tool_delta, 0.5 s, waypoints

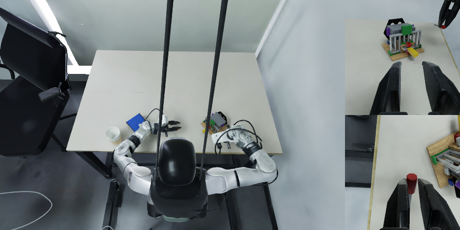R 282 935 414, -9 97 21, -21 -23 95, 10. L 49 918 484, 98 11 17, 17 -1 -99, 23. Camera 1019, 1 86 51, 100 -2 0

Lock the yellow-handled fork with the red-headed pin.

R553559455441544515490 L500500500500500500501
